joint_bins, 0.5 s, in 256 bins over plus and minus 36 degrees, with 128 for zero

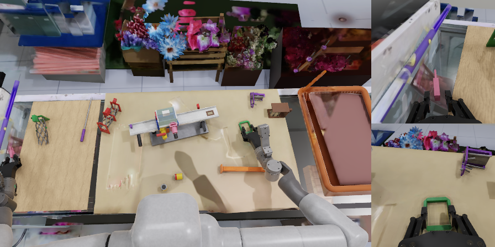R joints 41 89 -78 -112 79 -11 -14, 485 -346 33, 91 19 -38, 21 -98 2, 36. L joints -53 99 99 -71 -109 -18 -13, 379 758 23, 86 34 -38, 37 -93 -1, 27. Camera 41 -40 1125, 40 -1 -92, -3 -100 -1

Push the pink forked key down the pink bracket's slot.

128 128 128 128 128 128 128 127 128 124 129 132 127 127 127 90
